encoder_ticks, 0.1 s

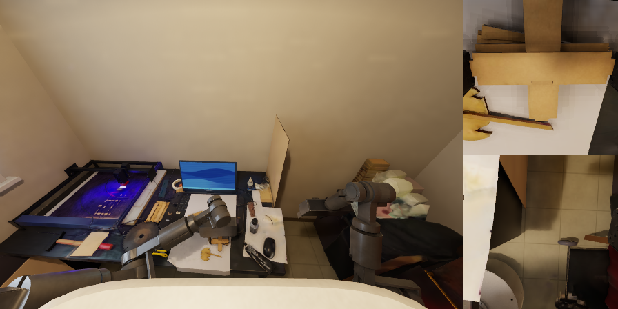R joints 126 -82 -86 -109 8 125 -1, 468 -366 181, 35 0 -94, -1 -100 0, 94. L joints -113 -105 151 -80 -14 103 -67, 423 64 30, 1 -1 -100, 4 -100 1, 89. Torso joints 304. Base. Camera 57 0 828, 81 0 -58, 0 -100 0
3486,1119,1074,810,2142,3471,2033,94,763,853,3769,1136,1894,3220,1287,89,304,0,0,2048

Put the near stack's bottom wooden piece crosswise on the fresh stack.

3486,1119,1074,810,2142,3471,2033,94,763,853,3769,1136,1894,3220,1287,85,304,0,0,2048
